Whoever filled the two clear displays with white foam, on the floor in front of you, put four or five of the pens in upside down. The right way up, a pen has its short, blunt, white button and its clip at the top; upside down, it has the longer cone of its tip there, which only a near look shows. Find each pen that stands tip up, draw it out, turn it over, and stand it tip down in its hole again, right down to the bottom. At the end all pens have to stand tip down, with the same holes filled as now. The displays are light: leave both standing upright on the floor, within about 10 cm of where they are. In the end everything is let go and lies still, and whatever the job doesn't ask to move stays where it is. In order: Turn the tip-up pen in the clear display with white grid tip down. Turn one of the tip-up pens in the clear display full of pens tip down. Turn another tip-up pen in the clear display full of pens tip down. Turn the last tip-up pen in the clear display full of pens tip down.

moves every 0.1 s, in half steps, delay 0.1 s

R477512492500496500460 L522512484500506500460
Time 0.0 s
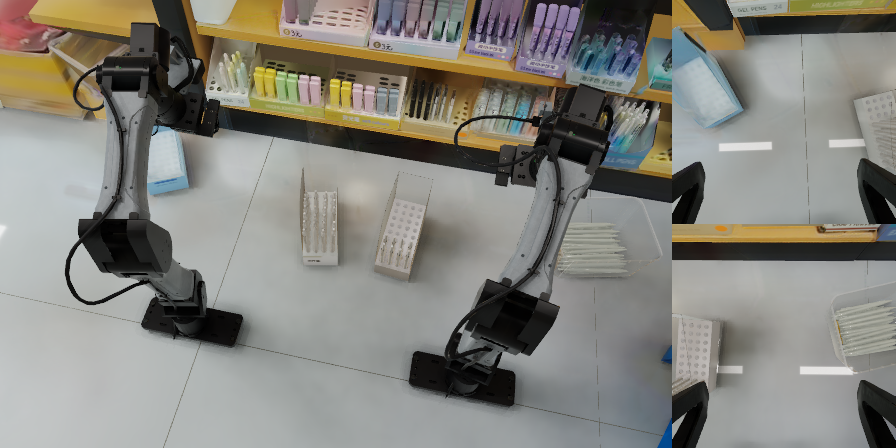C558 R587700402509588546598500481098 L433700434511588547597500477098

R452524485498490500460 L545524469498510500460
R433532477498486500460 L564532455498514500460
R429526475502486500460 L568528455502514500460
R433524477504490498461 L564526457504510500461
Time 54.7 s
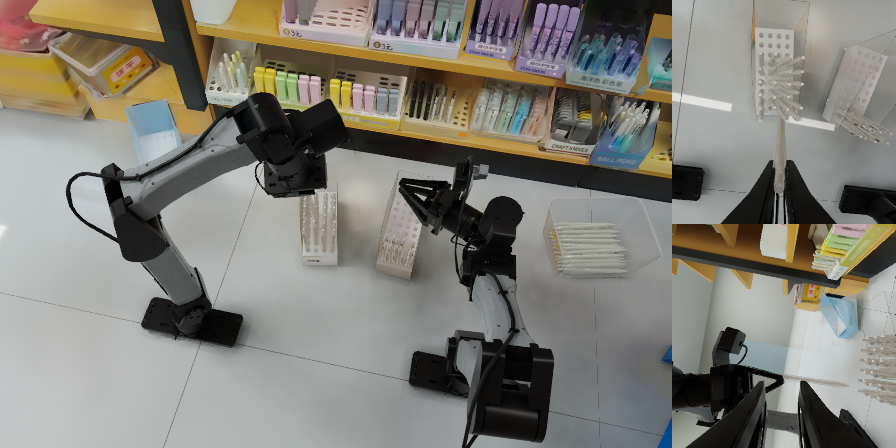C558 R530706403419493558505598518023 L487708401513594531599486502008

hold
hold
hold
hold
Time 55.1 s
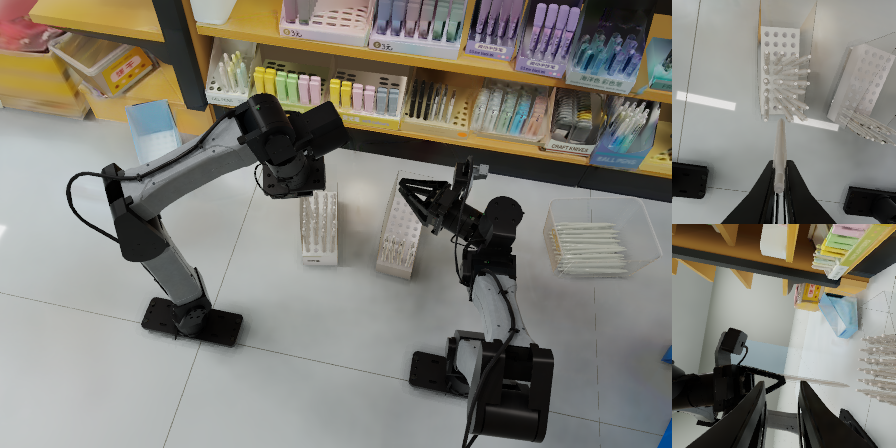C558 R530706403419493558505598518023 L486708400511595530599488502008

hold
L504502500500500500493
L506506499498502502493
L513518505497500506493
L517530510493500511493
L523550514490500517493
L528562515486500522493
L521572512489500515493
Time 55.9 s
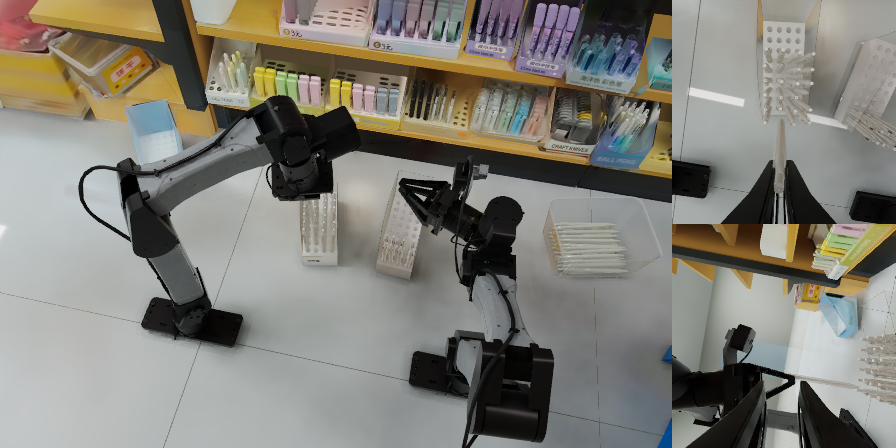C558 R530706403419493558505598518023 L489713401504596527600495503008

L513574507493500507493
L506566503
L510538503499502492493
L510522503502502484493
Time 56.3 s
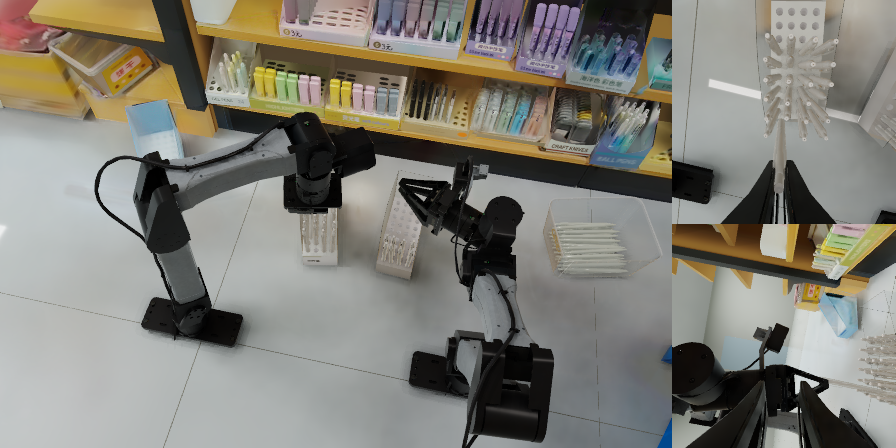C558 R530706403419493558505598518023 L489727402494597523600506503008

L508514501504502481493
L502514500502502482493
L506512501502502484493
L508512501503502486493
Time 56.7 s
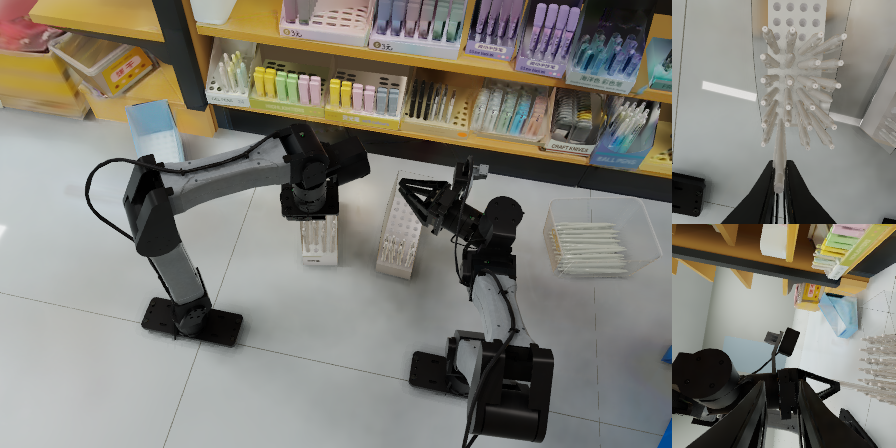C558 R530706403419493558505598518023 L488731402498597525600502504008

L508510501501502488493
L506510499501502488493
L506508499501502488493
L504506500501502488493
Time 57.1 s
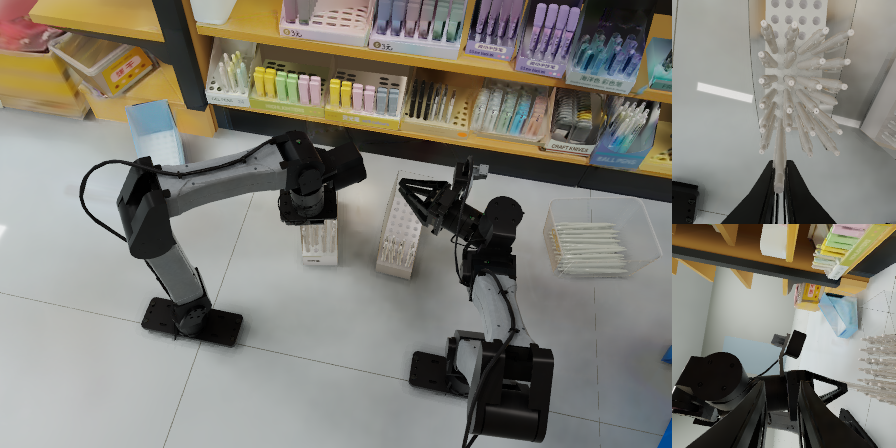C558 R530706403419493558505598518023 L488734402500597526600499504008

L506500499501502488493
L508496499501502490493
L508492499499502492493
L506492499499502492493
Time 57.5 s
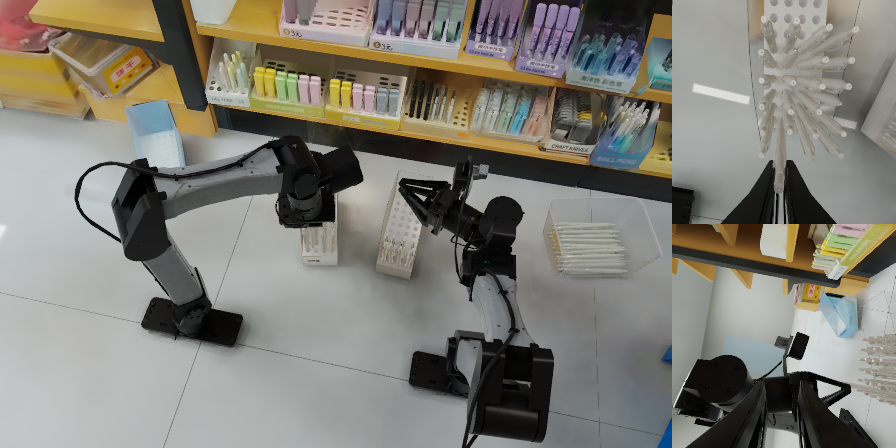C558 R530706403419493558505598518023 L488736402502596526600497504008

L506492499499502494493
L506492499499502494493
L504494500499502494493
L502494500
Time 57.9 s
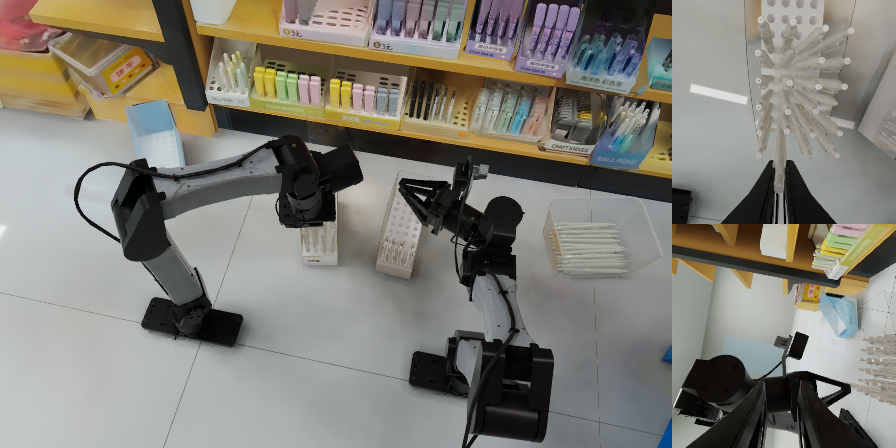C558 R530706403419493558505598518023 L489735402503596526600496504008

hold
hold
hold
L500504500
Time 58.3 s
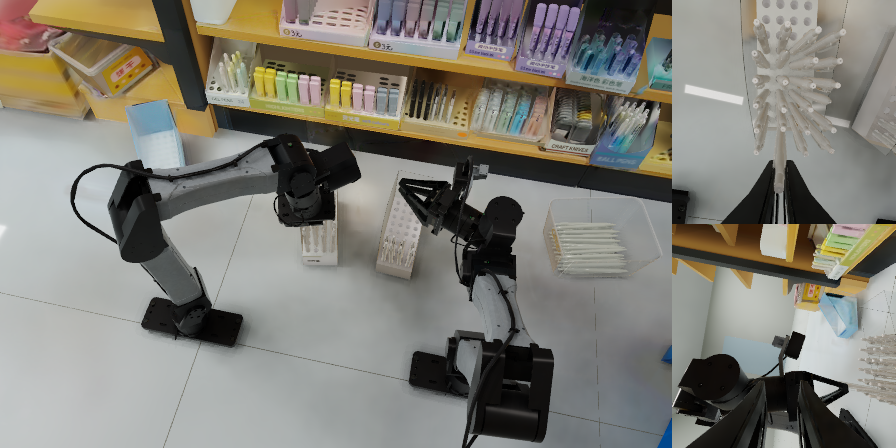C558 R530706403419493558505598518023 L489734402506596526600493503008

L500504500
hold
L500508500498500504493
L500512500
L502518500497500508493
L502524502495500511493
L502520502495500509493
L504518502497500508493
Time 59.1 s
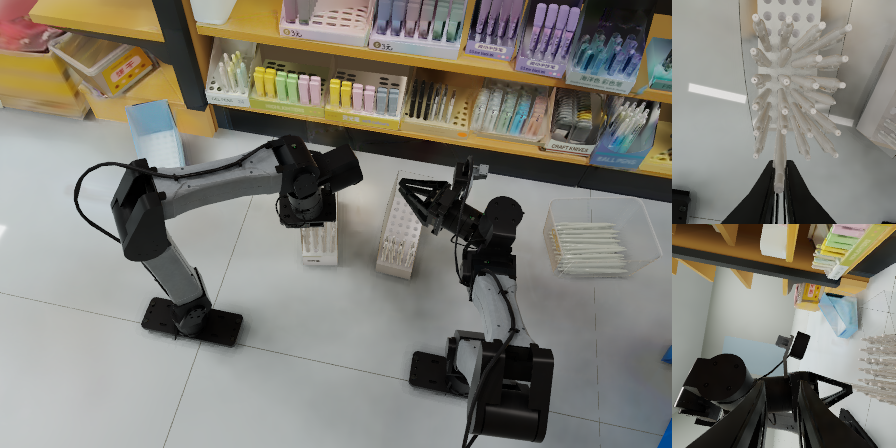C558 R530706403419493558505598518023 L489736402503597525600496503008

L504516502497500506493
L504516502499500506493
L506518501499500506493
L506520501497500506493
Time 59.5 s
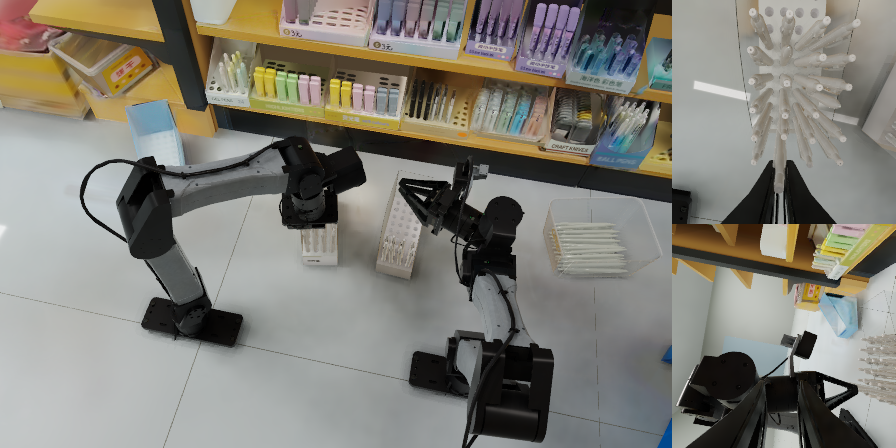C558 R530706403419493558505598518023 L489738402501597524600498503008

L506520501497500506493
L504522502499500506493
L502522502
L500524500498500502493
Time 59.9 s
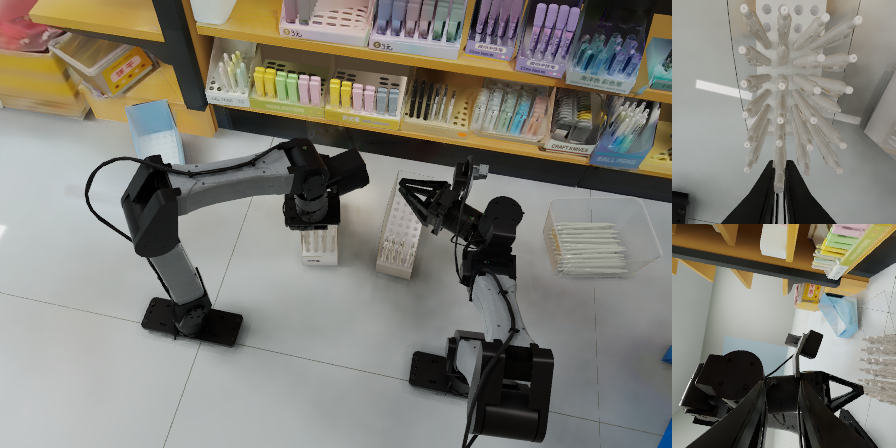C558 R530706403419493558505598518023 L490740402500597523600500503008

L500526502
L500524502
L502518502
L502516502
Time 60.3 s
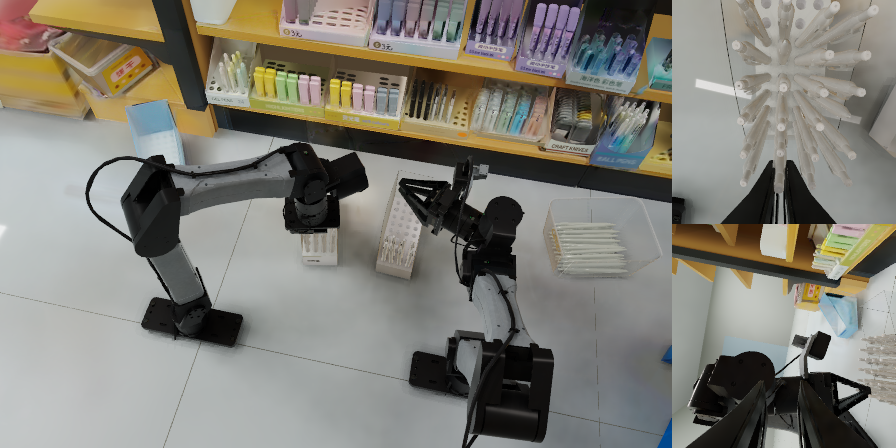C558 R530706403419493558505598518023 L490743402500597523600500503008

L502518502
L502522502
L502524502
L502526504
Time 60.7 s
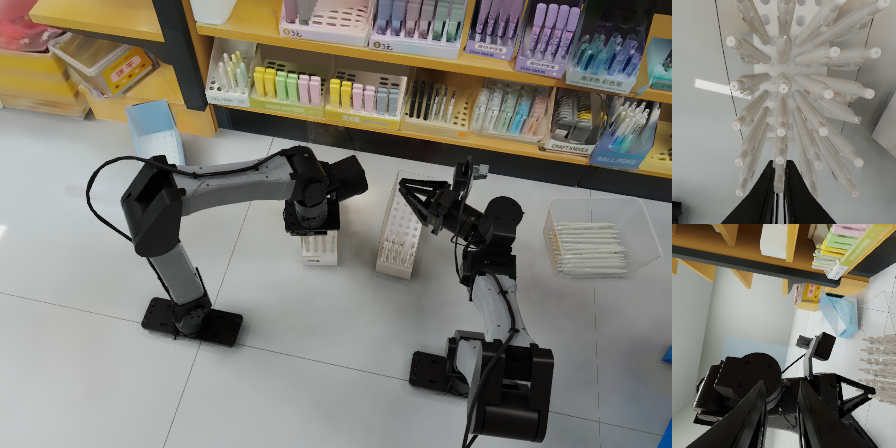C558 R530706403419493558505598518023 L490745402500597523600499503008

L502522504
L502516504
L504510504
L502510504
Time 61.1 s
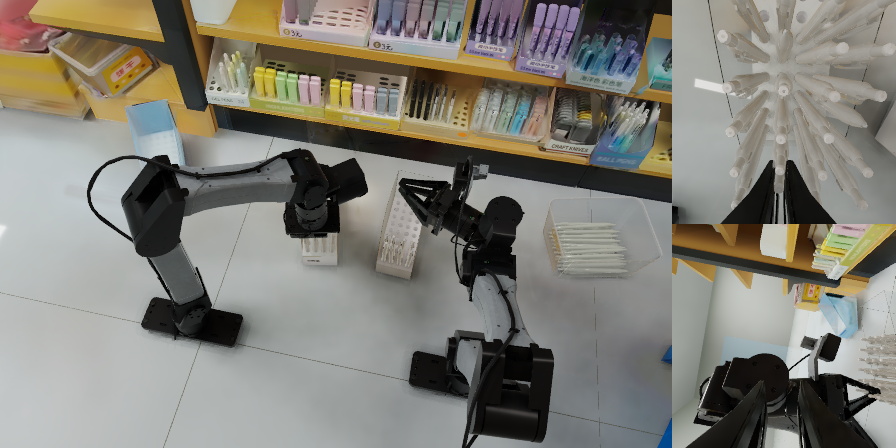C558 R530706403419493558505598518023 L490747402500597523600499503008

L502510504
L502508504
L500500500500500500493
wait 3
L500500500500500500514
hold
hold
L498500498500500500490
L496498498500500502490
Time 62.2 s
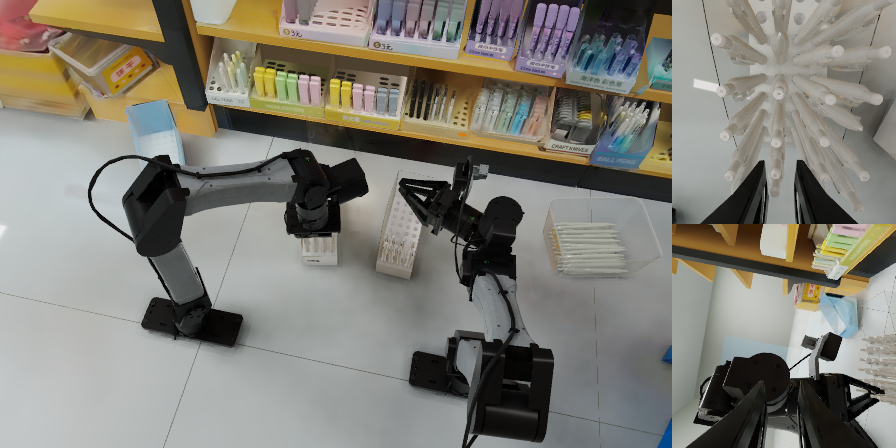C558 R530706403419493558505598518023 L490747403500597523600499503018

L496498498500500502494
L498498498
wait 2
L498486500
L498474500
L500452500
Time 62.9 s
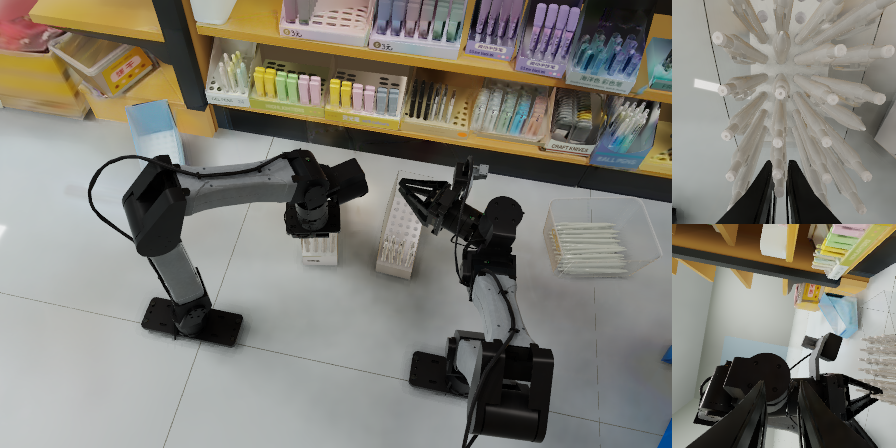C558 R530706403419493558505598518023 L490747402500597522600500503011

L502434502
L511438511504512498500
L516452518504522500500
L521472526504528504500
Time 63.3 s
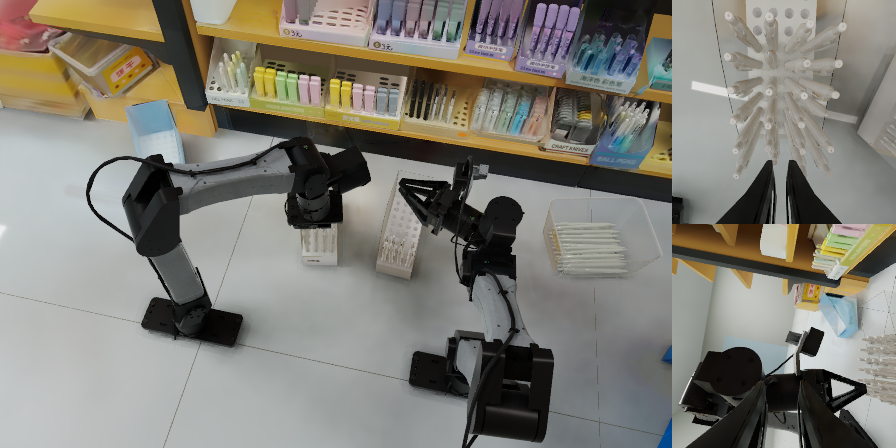C558 R530706403419493558505598518023 L492739403503597524600497500011

L525486530504528504500
L525494528504526502500
L520494522504522500500
L522492522506518497500
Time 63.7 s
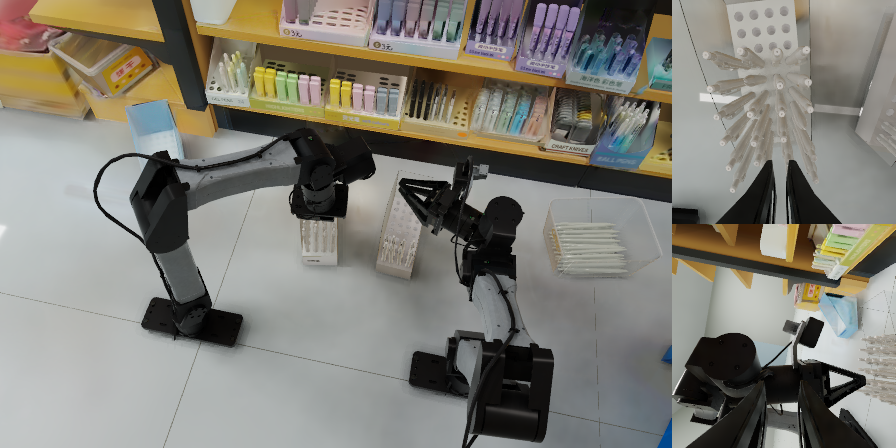C558 R530706403419493558505598518023 L494738407502597524599501488011

L526492519506518495500
L528496521505516493500
L526498521505516493500
L526498521507516493500
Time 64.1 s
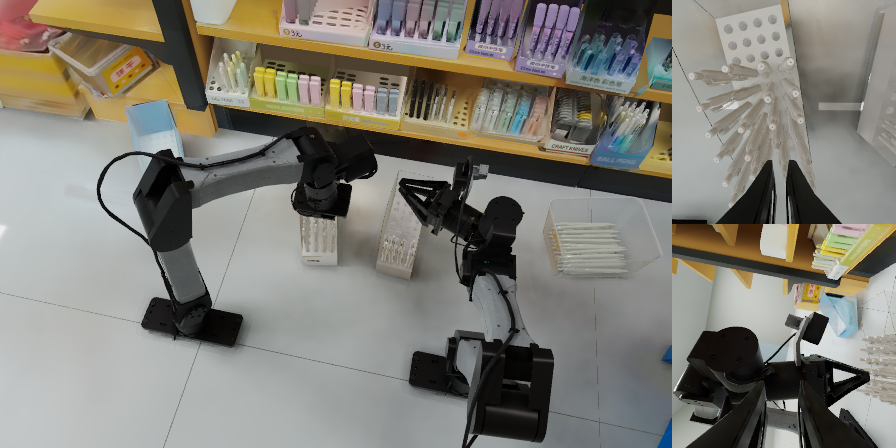C558 R530706403419493558505598518023 L495739409504597525598502480011

L524498518505514493500
L520498514503510494500
L515498511504506496500
L513498507
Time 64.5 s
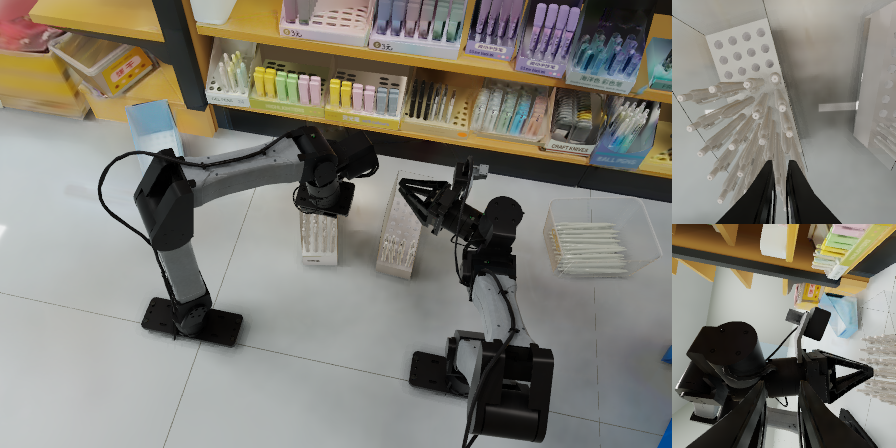C558 R530706403419493558505598518023 L497739410506596526597501474011

L513498505
L511500505
L511500505
L508498503
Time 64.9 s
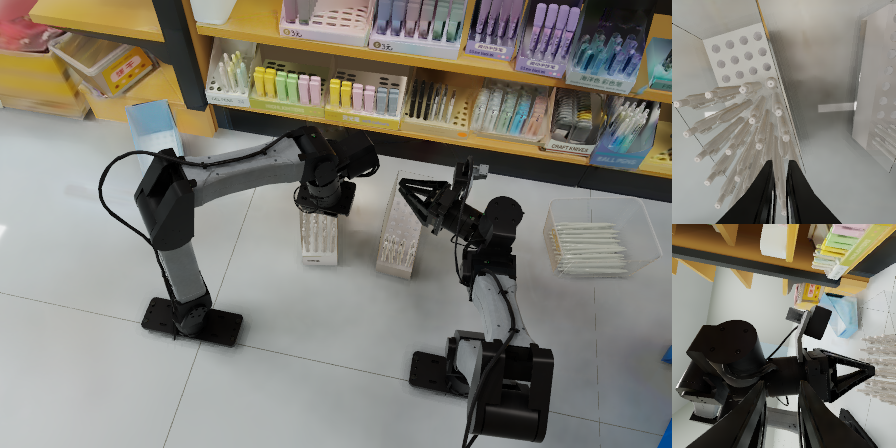C558 R530706403419493558505598518023 L498739411507596527596500473011

L504498502
hold
hold
hold
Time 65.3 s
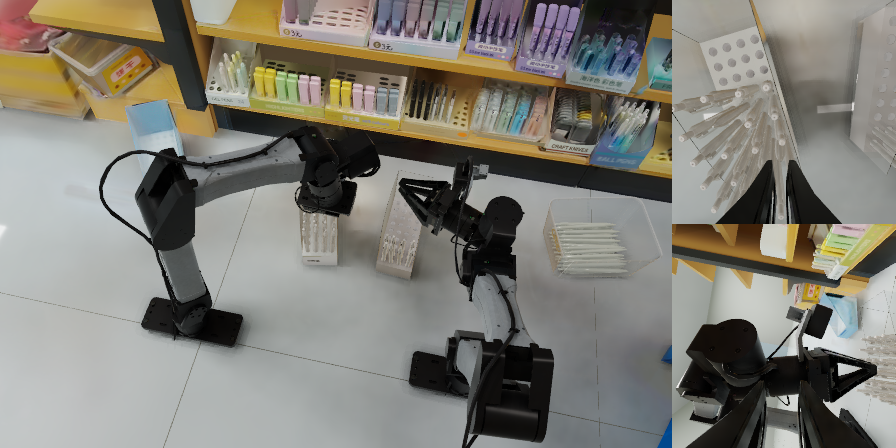C558 R530706403419493558505598518023 L499739411508596527596500473011

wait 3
L500504500498498500500
L500510502498498502500
L500510502
L500516502496498504500
L500518502497498506500
L500520502495498507500
L500520502495498507500
